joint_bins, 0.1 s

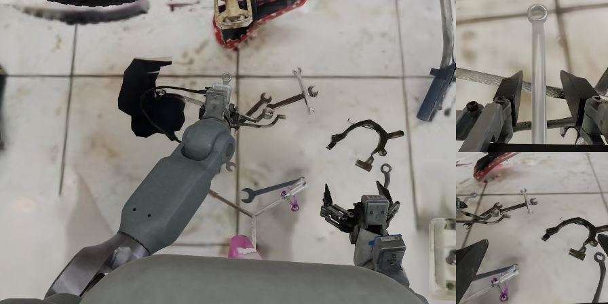R joints -113 74 28 122 12 -14 3, 310 -218 233, 82 9 -57, 12 -99 1, 101. L joints 52 -86 1 -65 -30 32 -26, 532 56 35, 58 -5 -81, -7 -100 1, 36. Camera 103 15 1196, 25 2 -97, 7 -100 0

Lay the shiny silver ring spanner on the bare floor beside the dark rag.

128 128 128 128 128 128 128 255 126 127 128 132 128 126 129 90
